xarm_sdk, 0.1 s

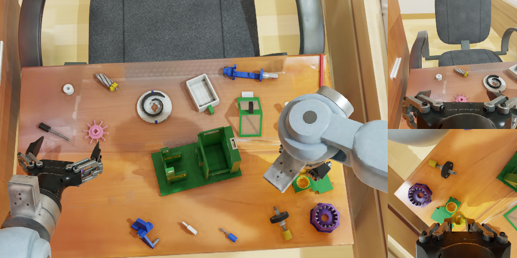R 343 -224 79, 5 -15 -99, 71 71 -7, 25. L 408 210 131, 79 -13 -60, -15 -99 2, 104. Camera 102 -2 1099, 31 -2 -95, -5 -100 0
right.set_servo_cartesian([343.0, -223.6, 78.9, -175.8, 8.2, 135.6])
right.set_gripper_position(208)
left.set_servo_cartesian([408.3, 209.5, 130.7, 178.1, -53.0, -7.2])
left.set_gripper_position(850)

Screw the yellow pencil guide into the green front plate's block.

right.set_servo_cartesian([333.8, -224.7, 71.8, -175.1, 8.8, 135.7])
right.set_gripper_position(121)
